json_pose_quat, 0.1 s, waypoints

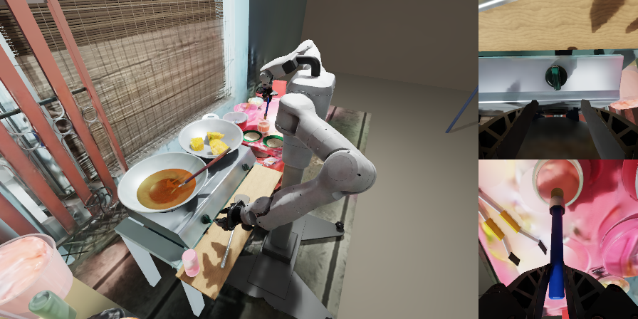R 343 -634 399, 0 -38 -93, 100 -1 0, 15. L 201 420 329, 82 -4 -58, 6 100 1, 56. Camera -119 907 1103, 33 -71 -62, -91 -42 0
{"right": {"position": [0.343, -0.634, 0.399], "rotation": [0.137, 0.697, 0.691, -0.136], "gripper": 0.015}, "left": {"position": [0.201, 0.420, 0.329], "rotation": [0.460, 0.027, 0.887, -0.009], "gripper": 0.056}}

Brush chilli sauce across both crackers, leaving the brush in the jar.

{"right": {"position": [0.345, -0.628, 0.384], "rotation": [0.141, 0.694, 0.692, -0.142], "gripper": 0.000}, "left": {"position": [0.201, 0.420, 0.328], "rotation": [0.462, 0.024, 0.886, -0.009]}}
